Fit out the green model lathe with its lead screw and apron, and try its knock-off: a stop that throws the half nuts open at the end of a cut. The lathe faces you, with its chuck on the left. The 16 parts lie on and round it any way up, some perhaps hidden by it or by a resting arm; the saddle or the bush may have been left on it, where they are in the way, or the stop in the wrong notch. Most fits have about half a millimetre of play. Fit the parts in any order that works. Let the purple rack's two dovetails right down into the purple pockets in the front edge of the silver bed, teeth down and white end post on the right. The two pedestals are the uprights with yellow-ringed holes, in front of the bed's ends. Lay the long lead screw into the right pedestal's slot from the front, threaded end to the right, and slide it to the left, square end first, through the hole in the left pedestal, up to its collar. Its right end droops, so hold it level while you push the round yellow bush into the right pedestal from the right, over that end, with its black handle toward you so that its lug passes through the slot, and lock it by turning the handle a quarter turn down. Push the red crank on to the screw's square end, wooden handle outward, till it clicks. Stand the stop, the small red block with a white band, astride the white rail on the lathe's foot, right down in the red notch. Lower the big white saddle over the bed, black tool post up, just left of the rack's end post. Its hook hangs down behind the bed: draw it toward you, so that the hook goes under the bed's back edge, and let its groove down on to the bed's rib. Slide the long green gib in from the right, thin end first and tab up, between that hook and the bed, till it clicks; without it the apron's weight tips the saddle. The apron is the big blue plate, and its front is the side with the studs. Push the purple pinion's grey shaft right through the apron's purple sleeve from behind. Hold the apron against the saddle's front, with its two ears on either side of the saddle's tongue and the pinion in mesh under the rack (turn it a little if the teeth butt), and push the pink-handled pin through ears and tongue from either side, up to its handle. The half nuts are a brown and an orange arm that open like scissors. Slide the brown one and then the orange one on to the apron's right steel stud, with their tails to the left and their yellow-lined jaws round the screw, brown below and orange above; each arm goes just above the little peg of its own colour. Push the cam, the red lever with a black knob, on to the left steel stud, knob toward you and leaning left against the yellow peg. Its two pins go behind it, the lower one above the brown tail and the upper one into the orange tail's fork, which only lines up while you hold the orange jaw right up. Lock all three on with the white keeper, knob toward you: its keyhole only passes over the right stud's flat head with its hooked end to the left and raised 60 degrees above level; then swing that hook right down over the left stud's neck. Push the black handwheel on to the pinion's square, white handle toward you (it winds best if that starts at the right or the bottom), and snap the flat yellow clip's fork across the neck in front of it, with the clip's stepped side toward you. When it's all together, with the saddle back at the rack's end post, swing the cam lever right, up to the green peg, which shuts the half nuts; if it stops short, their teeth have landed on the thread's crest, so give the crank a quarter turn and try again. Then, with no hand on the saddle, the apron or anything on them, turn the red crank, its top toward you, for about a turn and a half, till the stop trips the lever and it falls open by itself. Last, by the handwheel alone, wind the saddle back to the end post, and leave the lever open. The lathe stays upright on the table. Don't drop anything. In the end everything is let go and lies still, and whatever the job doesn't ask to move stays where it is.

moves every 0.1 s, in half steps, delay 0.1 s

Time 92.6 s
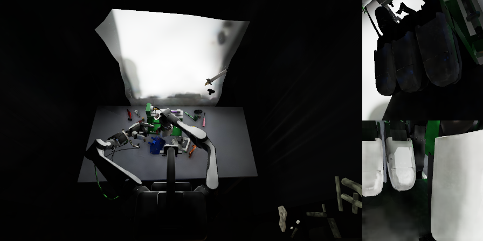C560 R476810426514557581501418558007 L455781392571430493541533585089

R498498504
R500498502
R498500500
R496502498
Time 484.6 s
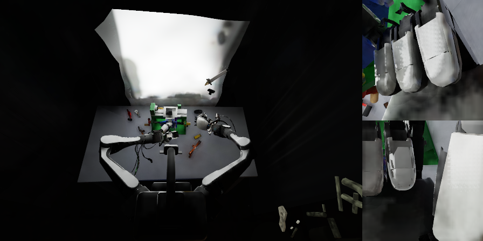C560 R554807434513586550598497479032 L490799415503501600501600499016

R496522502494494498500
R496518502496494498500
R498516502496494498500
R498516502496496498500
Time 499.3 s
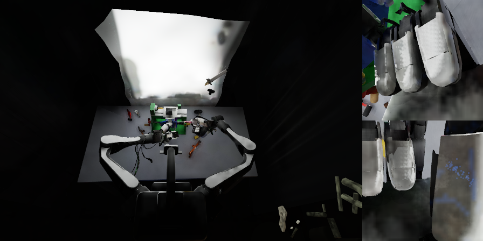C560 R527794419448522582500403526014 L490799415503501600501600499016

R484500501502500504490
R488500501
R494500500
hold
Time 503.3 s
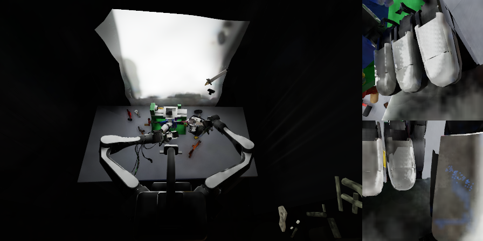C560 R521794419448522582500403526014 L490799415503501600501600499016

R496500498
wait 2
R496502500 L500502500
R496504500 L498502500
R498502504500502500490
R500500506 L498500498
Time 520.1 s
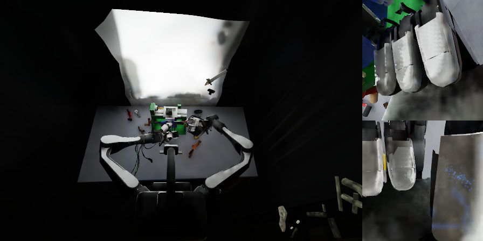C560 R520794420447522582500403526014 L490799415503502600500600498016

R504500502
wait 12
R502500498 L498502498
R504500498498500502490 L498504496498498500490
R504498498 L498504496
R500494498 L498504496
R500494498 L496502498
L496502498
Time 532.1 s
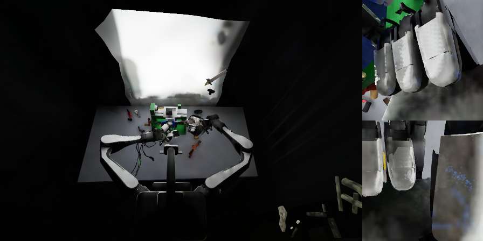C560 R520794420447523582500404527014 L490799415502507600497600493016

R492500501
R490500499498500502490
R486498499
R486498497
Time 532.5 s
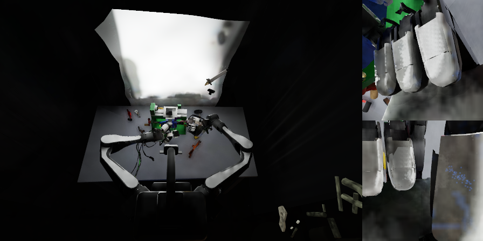C560 R520794420447524582500404528014 L490799415502507600497600493016

R488496497
R486498497
R484500495
R484500497
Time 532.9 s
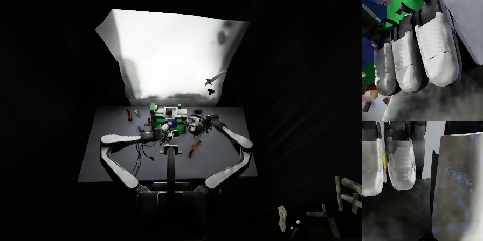C560 R520794420448524582500404528014 L490799415502507600497600493016

R484502499
R482500499
R482500501
R482500499
R482500499
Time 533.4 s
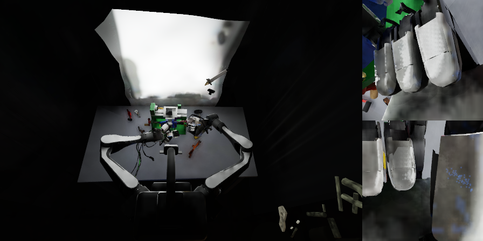C560 R520794420448524582499404528014 L490799415502507600497600493016

R482498499
R482498497
R484498497
R486498497
R488498497
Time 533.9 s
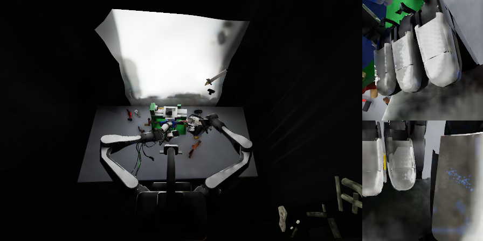C560 R519794420448524582499404528014 L489799415501507600497600493016

R490498497
R492498497 L504498498
R492498497 L504498498
R494498498 L506498498
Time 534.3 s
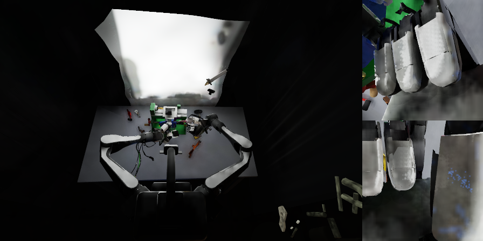C560 R519795420448524582500404528014 L489799415501507600497600493016

R496498500 L506498498
R496498500 L508498499
L508498499
L508498499
L508498499
L508498499
L508498499
L508498499
L508498499
L508498499
L508498499
L508498499
L508498499
L508498499
L508498499
L508498499
L508498499
L508498499
L508498499
L508498499
L508498499
L510498499
L510498499
L508498499
L510498499
L510498499
L508498499
L508498499
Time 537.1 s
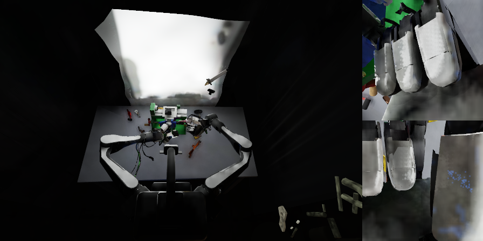C560 R518794420448524582500404528014 L488799415500507600497600493016

L510498499
L510498499
L510498499
L510498499
L510498499
L510498499
L510498499
L510498499
R500502498 L510500499502504498490
R498502498 L510500499
R500502498 L510502499
R500504500 L510502499
R502504500 L510502499
L510502499
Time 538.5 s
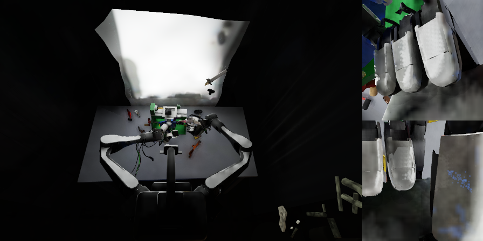C560 R518795420448524582500404528014 L488799415500507600497600493016

L510502499
L510502499
L510500499
L510500499
L510500499
L510500499
L510500499
L510500499
L510500499
L510500499
L510498499
R498498500486498501491 L512498499
R496498498468498501491 L512498499
R496498500458498501491 L512498499
R496498502458498501491 L510498499
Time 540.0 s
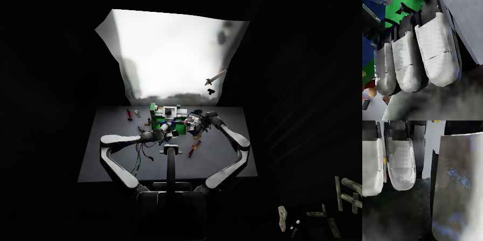C560 R518795420447536576501410543014 L488799415500507600497600493016

R496498502460500501491 L512498499
R496498500460500501491 L510498499
R500500502492500499491 L510498499
R508504503522504496490 L510498499
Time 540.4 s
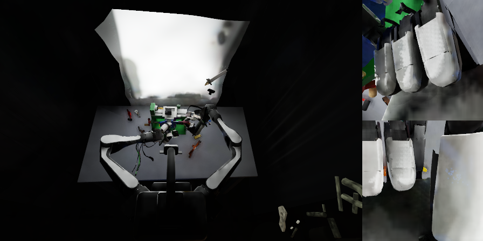C560 R516794420445550567500420560014 L488799416500507600497600493016

R506502498538504497490 L510498499
R504500498542502499490 L510498499
R504500500544502499490 L510498499
R504500500542504499490 L510498499
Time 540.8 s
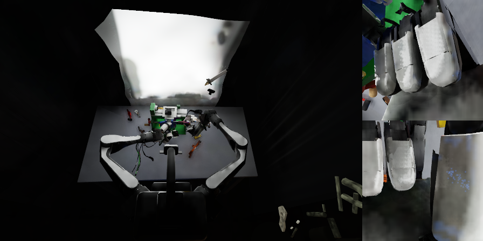C560 R516795420447531579500407537014 L488799416501507600497600493016

R502498500526502500491 L510498499
R502500500512500499491 L510498499
R504500502488500499491 L510498497
R502498502468498499491 L510498499
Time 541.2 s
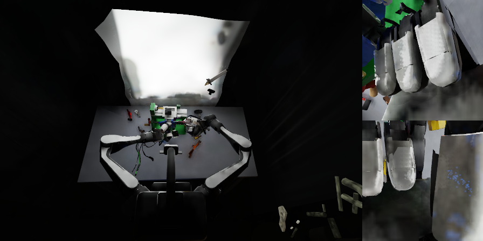C560 R516795420447524581500404529014 L488799416500507600496600493016

R504500502458500501491 L510498497
R502500504458500501491 L510498497
R504500504458500499491 L510498497
R519504510458502495490 L506500498
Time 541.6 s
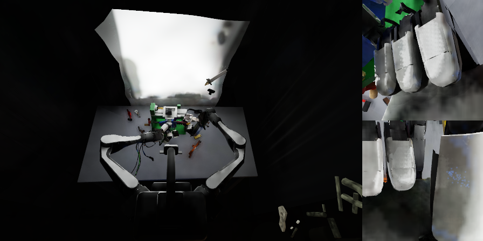C560 R512793419443544570502416554014 L489799416501506600497600494016

R527508508489506493490
R527510508517508493490
R528510504535508495490
R536510503539508493490
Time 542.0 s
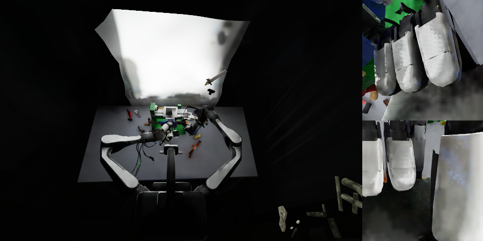C560 R510793419443540571501413550014 L490799416502506600498600494016

R538508503541508493490
R538506505541508495490
R538506505524508496490
R538506507508508495490
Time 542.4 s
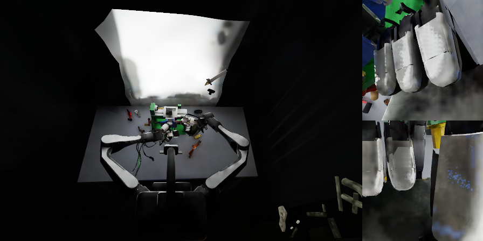C560 R510793419443521580503404527014 L490799416502506600497600494016

R538510507499508492490
R538510505499506492490
R538510507499506492490
R538510507499506492490
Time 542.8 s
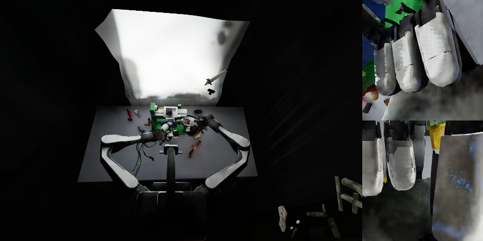C560 R510793419444520580503403526014 L490799416502506600497600494016

R534508507498506494490
R530506506498506496490
R524504504
R522504504
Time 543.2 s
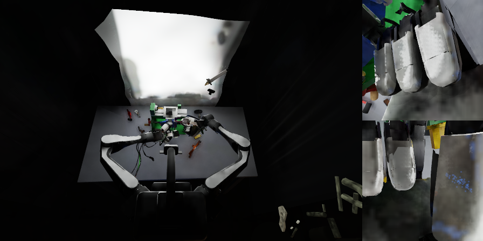C560 R510793419444520581503403526014 L490799416502506600498600494016

R520504504
R520504504
R520504504
R520504504
R520504504
R520504504
R520504504
R520504504
R520504504
R512502503490502499490
R506500502482500501490
R502500504480500500490
R500500504482500499490
R498502502476500498490
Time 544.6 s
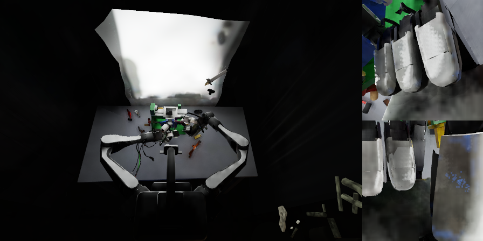C560 R511793419444529578504407538014 L490799416502506600498600494016

R496502502470500500490
R494502504466500501490
R492502505466498501490
R490504505490498499490
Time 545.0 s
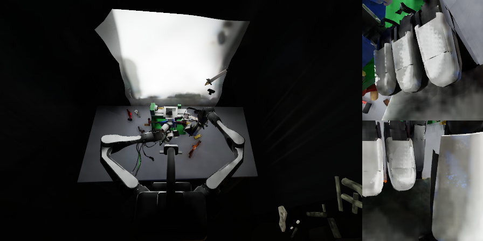C560 R511793419444545569505418557014 L490799416502506600498600494016

R490506505514500497490
R486502501530500498490
R486502501536500499490
R486500499536500501490
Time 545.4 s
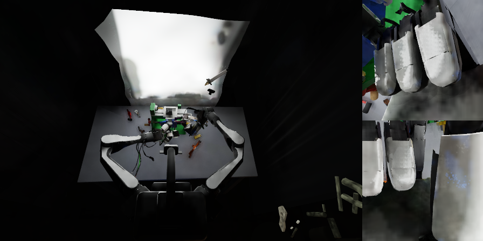C560 R511793419445537575503411546014 L490799416502506600497600494016

R488500497538498501490
R488498497524498500491
R488498497510498501491
R488500499
